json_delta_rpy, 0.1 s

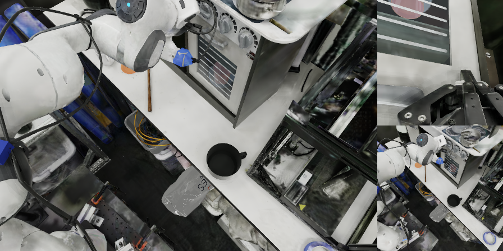R 739 130 284, 68 13 -72, -20 98 -1, 0. Camera 262 -277 848, 32 30 -90, 64 -77 -3

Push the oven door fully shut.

{"arm": {"position": {"x": -0.3, "y": 0.1, "z": 0.2}}}
